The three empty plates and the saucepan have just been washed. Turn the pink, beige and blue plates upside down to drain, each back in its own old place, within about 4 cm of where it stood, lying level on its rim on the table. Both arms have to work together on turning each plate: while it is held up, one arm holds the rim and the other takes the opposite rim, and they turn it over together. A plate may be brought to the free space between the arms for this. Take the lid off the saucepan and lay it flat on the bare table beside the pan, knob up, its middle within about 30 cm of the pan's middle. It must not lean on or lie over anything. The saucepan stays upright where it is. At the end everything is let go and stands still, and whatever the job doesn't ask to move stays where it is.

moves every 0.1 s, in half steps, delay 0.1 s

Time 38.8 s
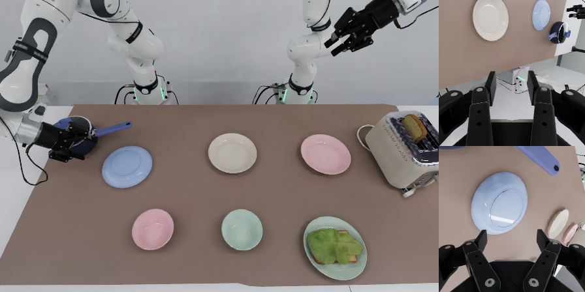C554 R392687378561578516564440549078e395599472 L584610415432573495427432494040e608591530

hold
hold
R498504496
R498502496
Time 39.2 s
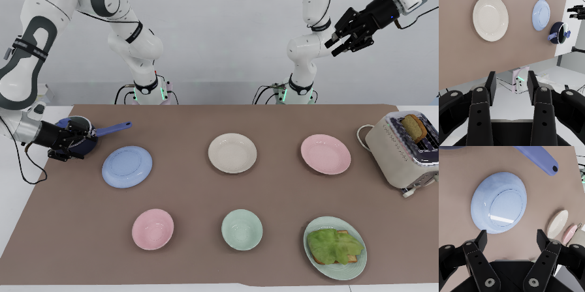C554 R392687378561578516563440549078e395599473 L584610414432573494427432494040e608591530

R500502496
R500502496
R500504496
R500504496
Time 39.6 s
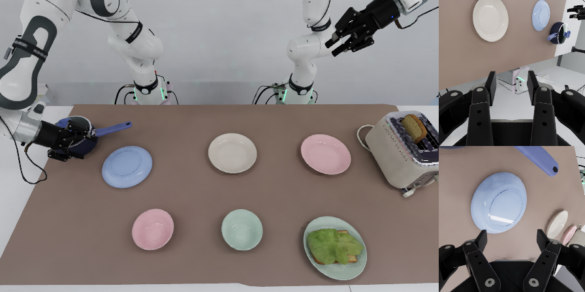C554 R392686378561578516563441550078e395599473 L584610414432573494427432494040e608590530

R498504496
R498504496
R498504496
R498504498
R500504498
hold
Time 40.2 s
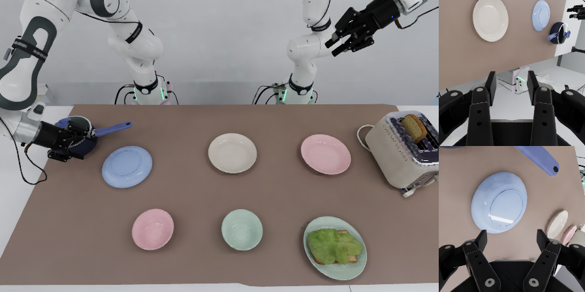C554 R392687378561578516563440550078e395599472 L584610414432573494427432494040e608590530

hold
hold
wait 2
R518476508492492498500 L512522488500510500500
R536454516486484498500 L522546474500522500500
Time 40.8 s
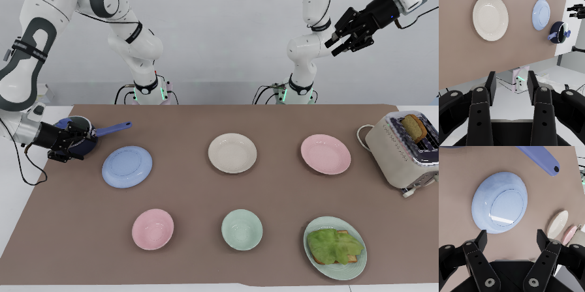C554 R392687378561578516562440551078e395599472 L584610414432573495427432495040e609590528

R552434524480478496500 L530564460500530502500
R564418532476476496500 L532574448502536502500
R568410538474476498500 L532576444502538504500
R570412544474476498500 L528572444502538502500
